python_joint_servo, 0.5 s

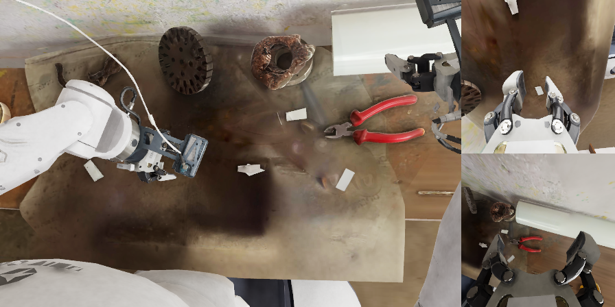R joints -95 -80 116 -118 -60 -33 72, 447 -330 241, 76 24 -60, 29 -96 -1, 126. L joints 57 -59 -19 -86 71 -52 -41, 316 97 44, -9 -29 -95, -96 29 0, 38. Camera 150 -199 850, 22 22 -95, 5 -97 -22
right.servo_j([-1.653, -1.391, 2.029, -2.063, -1.042, -0.568, 1.260])
right.gripper.move(0.126)
left.servo_j([0.990, -1.021, -0.334, -1.505, 1.232, -0.915, -0.707])
left.gripper.move(0.038)

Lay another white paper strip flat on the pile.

left.servo_j([0.859, -0.869, -0.168, -1.501, 1.458, -0.976, -0.338])
